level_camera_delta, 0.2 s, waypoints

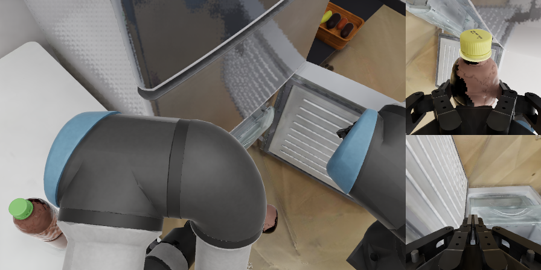R 400 873 459, -28 90 34, -76 1 -65, 1. L 21 764 204, 52 49 70, 12 -85 50, 61. Camera 757, 0 89 46, 100 0 0

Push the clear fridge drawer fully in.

R497500498502505501499 L503501501500499497460
